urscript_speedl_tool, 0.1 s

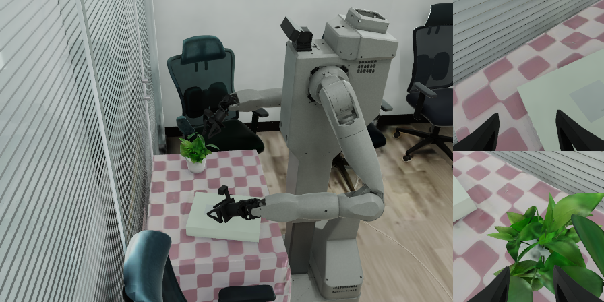R -102 1179 1874, -56 60 -57, -69 4 72, 40. L -59 1216 1328, -81 43 39, 50 16 85, 51. Camera 1384, 0 56 83, 100 0 0

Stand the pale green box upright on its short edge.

speedl(in_tool([0.030, -0.125, 0.071, 0.18, -0.07, -0.28]), a=5) # right
rq_move(139) # right
speedl(in_tool([-0.028, -0.022, 0.040, -0.41, 0.03, 0.30]), a=5) # left
rq_move(132) # left
